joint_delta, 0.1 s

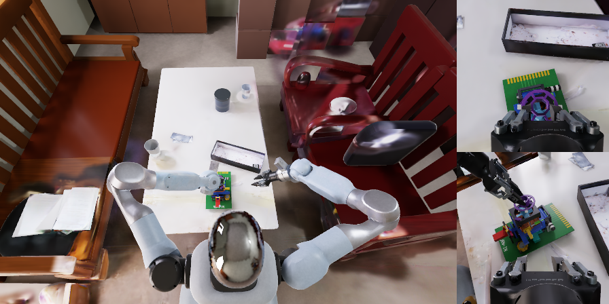R joints 60 29 -111 104 81 -20 -32, 457 -144 210, 16 63 -76, 89 -43 -17, 40. L joints 131 59 -84 -112 -146 7 -50, 498 53 164, 45 -11 -89, -25 -97 -1, 30. Camera -90 32 1383, 53 -3 -85, -3 -100 2

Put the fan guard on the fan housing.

R500500500500500500500501 L505500504495505492499470
